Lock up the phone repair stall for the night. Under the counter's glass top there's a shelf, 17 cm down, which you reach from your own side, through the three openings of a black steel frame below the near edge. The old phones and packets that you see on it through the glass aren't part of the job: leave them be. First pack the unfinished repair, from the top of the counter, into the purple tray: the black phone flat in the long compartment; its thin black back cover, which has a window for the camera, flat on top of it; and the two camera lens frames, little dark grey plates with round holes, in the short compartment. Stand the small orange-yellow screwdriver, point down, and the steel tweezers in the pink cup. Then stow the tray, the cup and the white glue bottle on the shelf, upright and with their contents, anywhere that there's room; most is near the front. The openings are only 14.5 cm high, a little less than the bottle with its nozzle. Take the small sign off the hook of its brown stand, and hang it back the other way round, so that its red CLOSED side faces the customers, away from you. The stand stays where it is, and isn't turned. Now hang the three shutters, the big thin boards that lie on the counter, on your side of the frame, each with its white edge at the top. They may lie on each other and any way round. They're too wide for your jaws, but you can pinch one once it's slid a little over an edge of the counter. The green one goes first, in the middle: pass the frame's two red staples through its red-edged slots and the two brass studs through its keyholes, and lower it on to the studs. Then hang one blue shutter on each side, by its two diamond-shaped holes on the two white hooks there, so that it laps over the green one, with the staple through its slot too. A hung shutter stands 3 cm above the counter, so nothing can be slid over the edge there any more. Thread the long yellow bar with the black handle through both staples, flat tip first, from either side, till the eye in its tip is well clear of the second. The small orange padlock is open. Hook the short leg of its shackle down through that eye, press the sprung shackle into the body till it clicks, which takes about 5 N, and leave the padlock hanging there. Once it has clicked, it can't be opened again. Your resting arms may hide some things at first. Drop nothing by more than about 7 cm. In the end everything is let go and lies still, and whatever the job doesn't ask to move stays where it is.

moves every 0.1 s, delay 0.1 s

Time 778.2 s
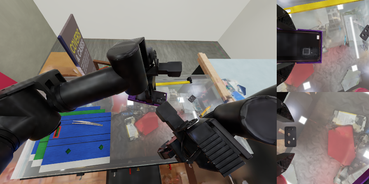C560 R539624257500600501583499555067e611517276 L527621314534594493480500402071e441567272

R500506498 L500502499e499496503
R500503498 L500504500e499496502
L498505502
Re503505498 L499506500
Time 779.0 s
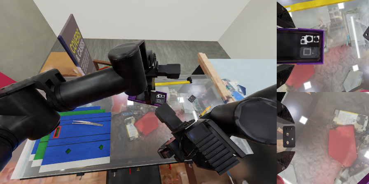C560 R539626257501600500583499555058e611520276 L527624314533594493480500402081e440567272

R499500499500500501481
R500500498499500500484
R501500498499500500488
R500500498500500500490
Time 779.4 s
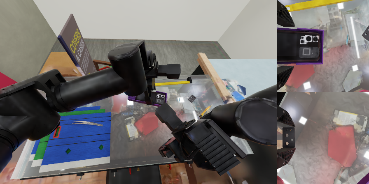C560 R539626257500600501583500555045e612520276 L527624314533594493480500402084e440567272

R500500499500500500490
hold
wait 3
L499485500
L498470499
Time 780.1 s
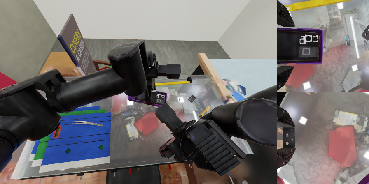C560 R539626257500600501583500555045e612520276 L527623313534594492480499402084e440567272

L499475503
L486485498501500498461
L473490489500500496461
L466490487500499495467
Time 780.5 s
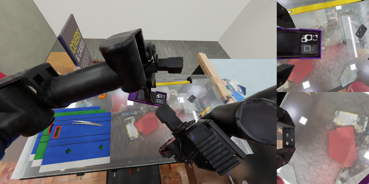C560 R539626256500600500583500555045e612519276 L524614312536593493479500402070e436564272

R499492501 L465494485500499495484
R498484503 L465496485500499495500
R497479507501498500490 L464498485499499495500
R498486506 L476500490499499496500
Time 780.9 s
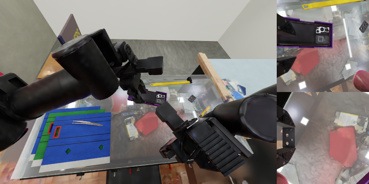C560 R539622256501600499583500556045e612517275 L511611306543590493480502402045e420567264

R491492517502495501490e494494504 L476500490500499497500
R486494524501492500490e485492510 L472498485500500496500
R482494532501491500490 L464498485500498496500
R487496523501494501490 L475500490500498498500
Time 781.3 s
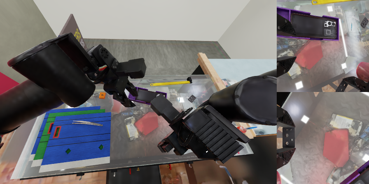C560 R535619262501600499578500563045e608514277 L501610301548587493480504402045e409569254

R487497524502494501490 L476500489500499498500
R485498526501491500490 L472498486501500497500
R482498533501490500490 L464498485501498497500
R487498524501494500490 L475500489
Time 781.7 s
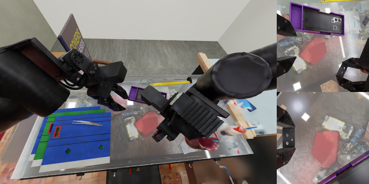C560 R530618271500600499570500571045e601510281 L490608296552585495481506402045e399568243

R487498524502494500490 L475500489501498500500
R485498526501491501490 L472498485502498499500
R481498532501490501490 L464498483
R487499522501494500490 L474501488500499500500
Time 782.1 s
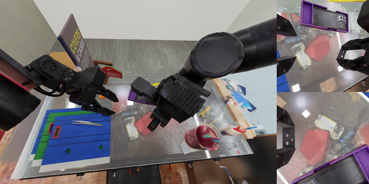C560 R525618281500600500561500579045e593508285 L480607291555584498483509402045e390563231

R487499521501494500490 L475500488502498502500
R485499525500491500490 L471497484503497503500
R481498532501490500490 L464497482503497505500
R486499521501494500490 L474500487501498504500e486465477
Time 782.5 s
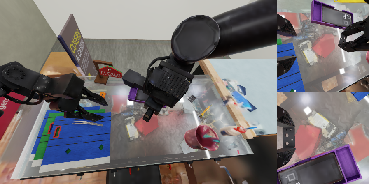C560 R519617291500600500552500586045e584508287 L470605287554584504486513402045e382551220

R486499521500494501490 L477501487501498507500e490461486
R484499527500490501490 L479499485503496510500
R480498532501490500490 L474499483503496513500
R479498530500490500490 L477502485502498515500
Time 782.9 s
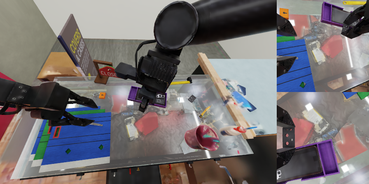C560 R513617303501600500539499592045e575510290 L461603281544589511490517402045e377528214

R479498530500490501490 L481501492502498516500
R481498526500491501490 L493498495502498511500
R487499516500494501490 L500500494500499506500
R489500513500496500490 L499502495499499507500
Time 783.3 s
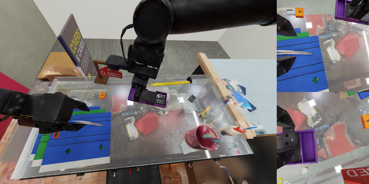C560 R507616313500600500527500596045e566511291 L456602279528595515491518402045e379513219

R491500514500496500490 L497503497499498510500
R490500513500495500490 L497503496499499510500
R493500511500496500490 L498503497499501509500
R494500508 L498502498500500506500
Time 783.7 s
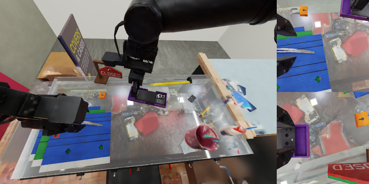C560 R504616317500600499522500598045e562512291 L455603279517597515492516402045e383503229

R497500505 L497503500499499511500
R499500502 L497504500497498517500
L498505502494500519500
L498507502492501518500
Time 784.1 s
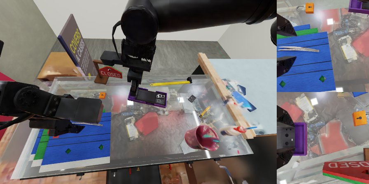C560 R503616319500600500521500598045e560512291 L454604278500599512493512401045e395493244

L498505503495501511500
L498504503496501509500
L495504501495499510500
L498503502497500507500
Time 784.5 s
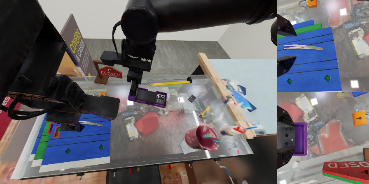C560 R503616319500600500521500598045e560512291 L453606278483599504492502400045e410488258

L500502501
L499500501
hold
L499500502
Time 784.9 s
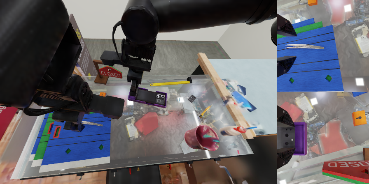C560 R503616319500600500521500598045e560512291 L453606278479598502491500400045e415487262

L499500502
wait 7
R495504503
R491508504
R491509501
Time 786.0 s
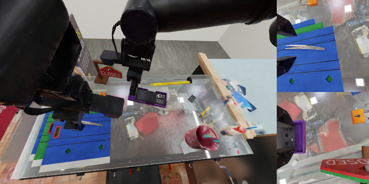C560 R502617320500600501521499598045e559512291 L452606279479598502491500400045e415487262

R496510499
R499509499
R500509498
R500508499e502511502
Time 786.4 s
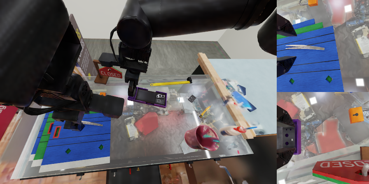C560 R500620321500600500521500598045e557514291 L452606279479598502491500400045e415487262

R500509499e503512502
R499509497
R500505498
R499502499500500500514
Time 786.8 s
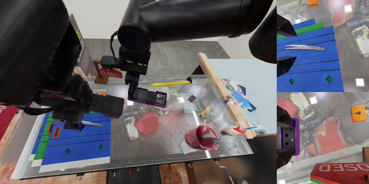C560 R500623321500600500520500598045e557518291 L452606279479598502491500400045e415487262

R499501499500500500511
R499500499500500501508
hold
R499500498
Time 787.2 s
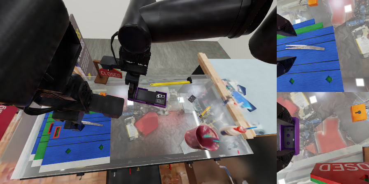C560 R500623321500600501520499598054e558518291 L452606279479598502491500400045e415487262

R499501498
R499501498
R499500498
R499500498
R499500498
R499500498
R499500498
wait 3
R500487500
R501473500
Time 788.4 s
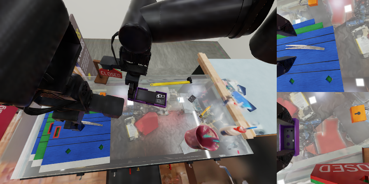C560 R500623320500600500520500598054e559517291 L452606279479598502491500400045e415487262

R514473502501503501512
R528482501501506501512
R533489501501507501510
R532494500501506502500
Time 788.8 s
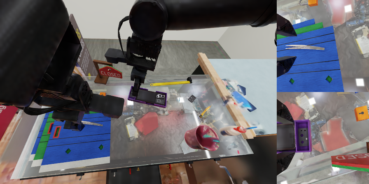C560 R507615320499600501526499597064e567513291 L452606279479598502491500400045e415487262

R535498499501507502500
R536500499501508502500e537492492
R536500499501508502500e536490490
R539499501502507501500
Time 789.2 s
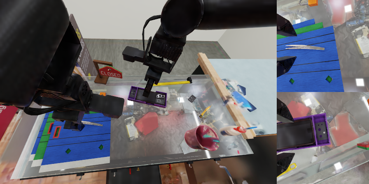C560 R521614319496600502536499593067e582512289 L452606279479598502491500400045e415487262

R538500500502507501500
R537500498501508502500
R537501498501508502500
R537501499501508502500
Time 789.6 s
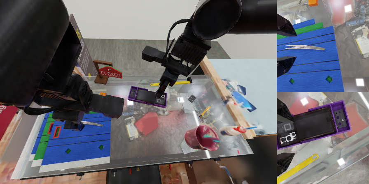C560 R536614319494600505545498589067e597511283 L452606279479598502491500400045e415487262

R536500498501508502500
R538500500501508502500
R537500500501507502500
R536501498501508502500
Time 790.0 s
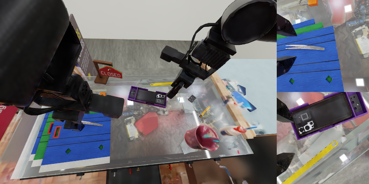C560 R551614318492599507555499584067e610512275 L452606279479598502491500400045e415487262

R537501498501508502500
R537501499501508502500
R536500498501508502500
R533500498501507501500
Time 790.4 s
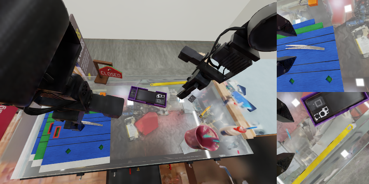C560 R565614318490599510564499577067e621515266 L452606279479598502491500400045e415487262

R528500498501506501500
R522500498500504501500
R514501498
R511500499500502501500
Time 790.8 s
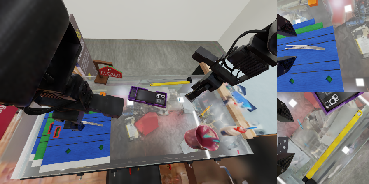C560 R575614317489599512569499572067e627517258 L452606279479598502491500400045e415487262

R511500499501503501500
R511501499
R509501499500502500500e503496495
R508500500e502496496
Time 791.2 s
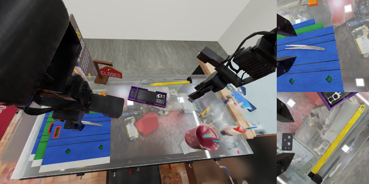C560 R580615317488599512572500570067e630518255 L452606279479598502491500400045e415487262

R508499501500502500500
R509499501
R508500500
R504500500
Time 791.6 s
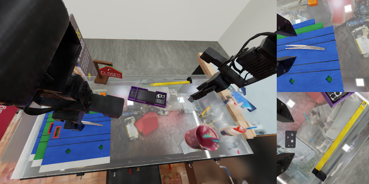C560 R582614317488598513573500569067e630517253 L452606279479598502491500400045e415487262

hold
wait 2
R502509499500501500500
R502516499500502500500
R503519498
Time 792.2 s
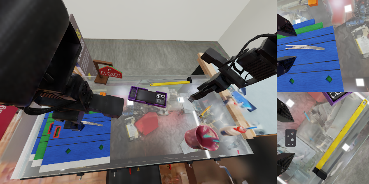C560 R583617317489598514574499568067e631518253 L452606279479598502491500400045e415487262

R502514498
R502511499500501500500
R501509501
R501509500
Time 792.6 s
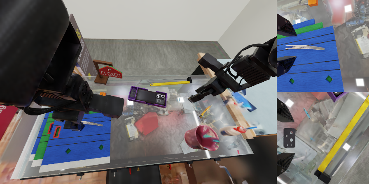C560 R583621316488598513574500567067e631519253 L452606279479598502491500400045e415487262

R501509500
R501509500
R501509501
R501507501
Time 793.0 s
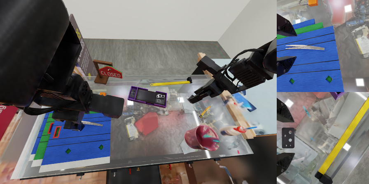C560 R583624316488598513574500567067e631520254 L452606279479598502491500400045e415487262

R500503500500500500490
R500501500500500500490
R500501501500500500481
R500501501500500500481
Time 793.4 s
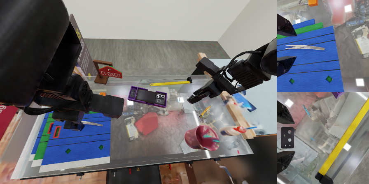C560 R584625316488598513575500567058e630521254 L452606279479598502491500400045e415487262

R500501501500500500481
R500500500500500500485
R500500500500500500488
R500501500500500500490
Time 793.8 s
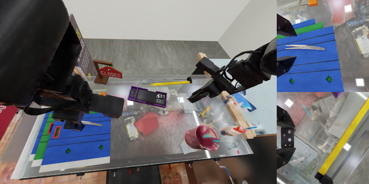C560 R584625317488598513575500567045e630521254 L452606279479598502491500400045e415487262

R500501500500500500490
hold
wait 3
R496486500
R492473500500498500490
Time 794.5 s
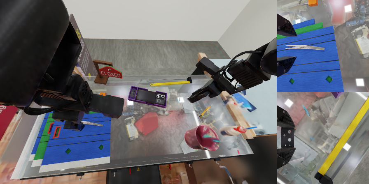C560 R583625316488599513575500566045e630520254 L452606279479598502491500400045e415487262

R477475505502495500490
R466486506502492500490
R462493503500491500490
R475496502500494500490
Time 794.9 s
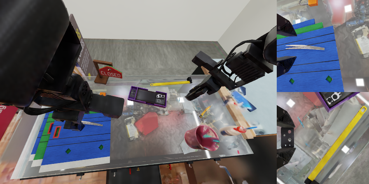C560 R574618317488599512570500572045e627517258 L452606279479598502491500400045e415487262

R475497503501494500490
R468497503501493500490
R460496503500491501490
R475497502500494501490
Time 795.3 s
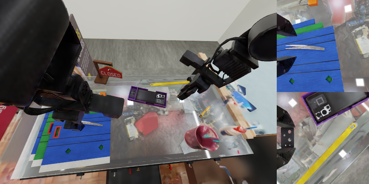C560 R562618317487599511562500578045e622515265 L452606279479598502491500400045e415487262

R475498502500495500490
R468498502500493500490
R460496503501491500490
R474497502501495500490
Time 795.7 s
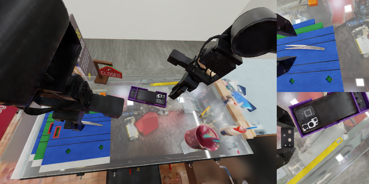C560 R549617318486599509554500584045e613513273 L452606279479598502491500400045e415487262

R474497502501495501490
R468498502500493501490
R460497502500491500490e470492519
R474497502500494500490
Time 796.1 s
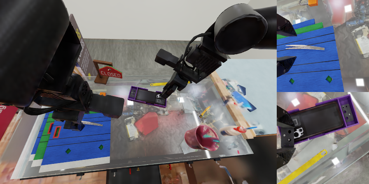C560 R539617318485598508547500588045e606513278 L452606279479598502491500400045e415487262

R475497502500494500490
R470498504501493500490
R461497502501492500490
R474497501500495500490
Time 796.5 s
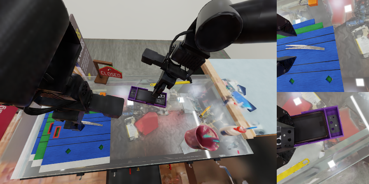C560 R527617319484599507538499592045e597511284 L452606279479598502491500400045e415487262

R473497501500494501490
R470498502500493501490
R467497501500493501490
R473497502500495500490
